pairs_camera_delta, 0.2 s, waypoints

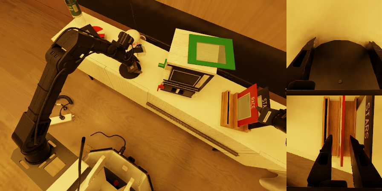R 438 54 484, 14 -27 95, 97 24 -7, 21. L -25 -165 754, 57 16 81, 25 90 -36, 72. Camera 919, 0 -38 -92

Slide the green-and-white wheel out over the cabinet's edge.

R: position x=-9 y=+3 z=-23 rotation rx=+2.3 ry=-4.1 rz=+4.5 grip=+19 | L: position x=-30 y=+7 z=+13 rotation rx=-1.6 ry=-2.8 rz=-0.8 grip=+1
